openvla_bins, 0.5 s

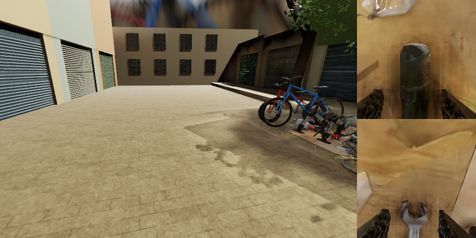R 2710 332 2813, -4 96 27, 15 27 -95, 46. L 2679 281 3009, 3 99 -17, -100 3 -2, 55. Camera 1131, 0 -96 -28

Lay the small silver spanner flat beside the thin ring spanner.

128 128 128 128 127 127 124 128 129 128 128 127 129 152
